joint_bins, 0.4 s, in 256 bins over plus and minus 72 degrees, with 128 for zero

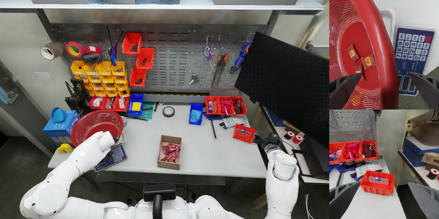R joints -143 -30 176 -104 74 59 4, 397 -638 260, 84 -28 -47, -32 -95 0, 77. L joints -84 -51 83 -117 -73 46 -26, 439 347 169, 45 26 -86, -74 -43 -52, 77. Camera -126 -18 1120, 67 -3 -74, -6 -100 -2

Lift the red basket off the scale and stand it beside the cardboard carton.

128 128 128 128 128 128 128 255 128 126 129 128 126 126 129 0
